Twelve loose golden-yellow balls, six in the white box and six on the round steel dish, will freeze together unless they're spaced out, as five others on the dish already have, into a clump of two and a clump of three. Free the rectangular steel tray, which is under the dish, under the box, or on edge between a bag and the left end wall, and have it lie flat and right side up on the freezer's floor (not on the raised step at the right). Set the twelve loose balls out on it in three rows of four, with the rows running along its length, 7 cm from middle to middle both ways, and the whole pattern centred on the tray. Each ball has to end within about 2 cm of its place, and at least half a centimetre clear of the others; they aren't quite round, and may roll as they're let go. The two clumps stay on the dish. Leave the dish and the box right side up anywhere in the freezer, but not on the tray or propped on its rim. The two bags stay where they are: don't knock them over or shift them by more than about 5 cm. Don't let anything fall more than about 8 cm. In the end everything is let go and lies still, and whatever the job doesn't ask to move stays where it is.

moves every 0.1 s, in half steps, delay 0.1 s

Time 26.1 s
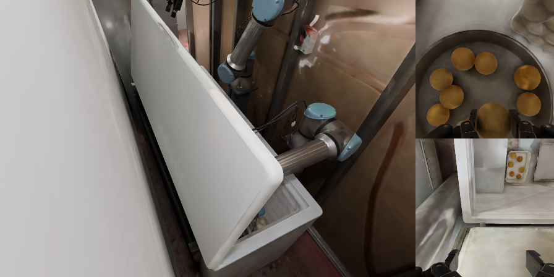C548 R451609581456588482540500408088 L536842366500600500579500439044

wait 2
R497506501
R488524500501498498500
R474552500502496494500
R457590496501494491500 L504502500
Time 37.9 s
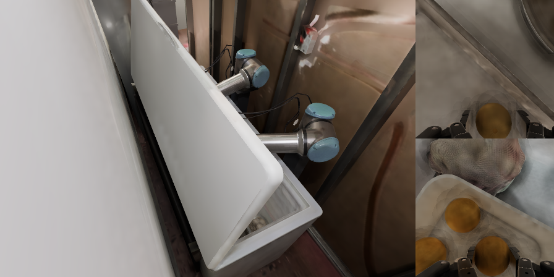C548 R485859515501598520579511440047 L503861428500600500462500407063

R498388477 L494412501
R498390477 L494410501
R498398477 L494416501
R498428485 L494438501
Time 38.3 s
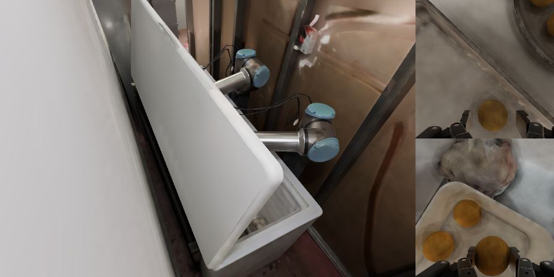C548 R484848513501598519579511440047 L503852428501600500462501407063

R499454490 L494460501
R500474496 L494476501
R501488498 L494486501
R501494498 L494490501
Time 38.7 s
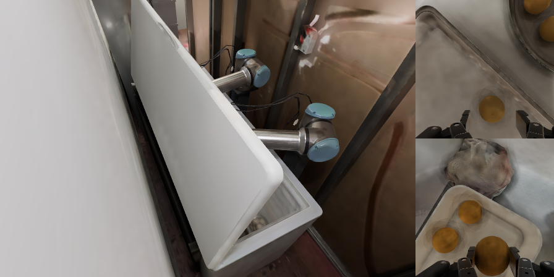C548 R484841512501598519579511440047 L503847428501600500462501407063

L494492501
L496494500
L496496500
hold
